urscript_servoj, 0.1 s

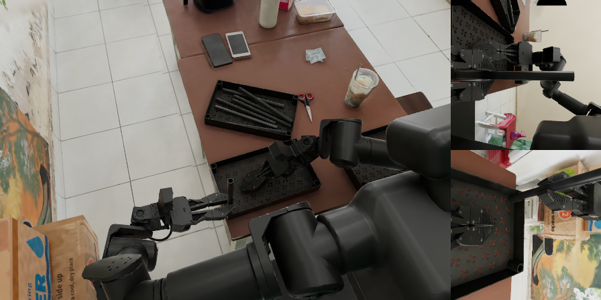R joints -30 -18 62 -107 -10 46 37, 314 202 21, -3 76 -65, 100 5 1, 0. L joints -4 81 -54 -83 64 -53 -72, 242 278 108, 1 -98 -21, -100 -1 1, 15. Camera -78 385 987, 48 -14 -86, -29 -96 0
servoj([-0.5208, -0.3118, 1.0875, -1.8664, -0.1829, 0.8022, 0.6436]) # right
rq_move(255) # right
servoj([-0.0633, 1.4132, -0.9476, -1.4563, 1.1091, -0.9170, -1.2576]) # left
rq_move(219) # left

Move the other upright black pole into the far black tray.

servoj([-0.5212, -0.3109, 1.0916, -1.8632, -0.1826, 0.8184, 0.6433]) # right
servoj([-0.0654, 1.4436, -0.9448, -1.4902, 1.1126, -0.9133, -1.2456]) # left
rq_move(255) # left
